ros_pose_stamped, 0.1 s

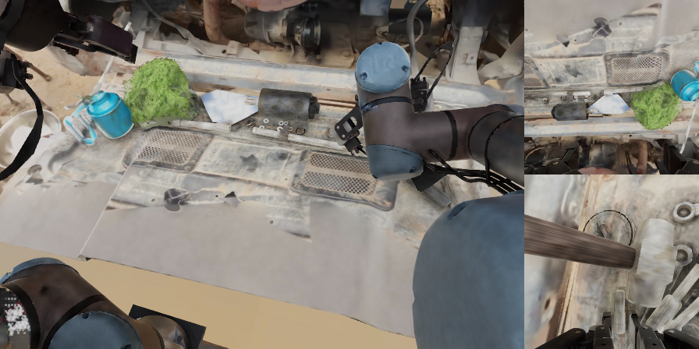R 565 -31 71, 29 -7 -96, -94 -21 -27, 21. L 373 360 445, 47 -2 -88, 2 100 0, 87. Camera 76 2 787, 41 24 -88, 27 -95 -13
right_pose: {position: {x: 0.5650, y: -0.0305, z: 0.0714}, orientation: {x: -0.765, y: 0.626, z: -0.134, w: 0.066}}
right_gripper: {position: 0.0214}
left_pose: {position: {x: 0.3725, y: 0.3599, z: 0.4452}, orientation: {x: 0.011, y: 0.971, z: -0.005, w: 0.241}}
left_gripper: {position: 0.0873}

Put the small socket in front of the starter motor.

right_pose: {position: {x: 0.5670, y: -0.0305, z: 0.0664}, orientation: {x: -0.766, y: 0.625, z: -0.135, w: 0.066}}
right_gripper: {position: 0.0210}
